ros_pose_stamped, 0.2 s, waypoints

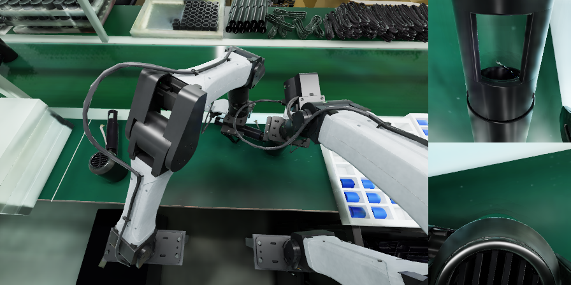R 316 -182 81, 40 -8 -91, -18 -98 1, 73. L 356 -58 42, -11 -12 -99, 94 -33 -6, 98. Camera 38 9 549, 46 3 -89, 4 -100 -1
right_pose: {position: {x: 0.3157, y: -0.1817, z: 0.0806}, orientation: {x: 0.974, y: -0.085, z: 0.206, w: 0.023}}
right_gripper: {position: 0.0730}
left_pose: {position: {x: 0.3557, y: -0.0581, z: 0.0421}, orientation: {x: 0.813, y: 0.577, z: -0.080, w: 0.020}}
left_gripper: {position: 0.0976}

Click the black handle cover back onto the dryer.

right_pose: {position: {x: 0.2976, y: -0.1803, z: 0.0569}, orientation: {x: 0.983, y: -0.085, z: 0.161, w: 0.021}}
right_gripper: {position: 0.0313}
left_pose: {position: {x: 0.3662, y: -0.0645, z: 0.0692}, orientation: {x: 0.819, y: 0.567, z: -0.067, w: 0.054}}
left_gripper: {position: 0.0980}
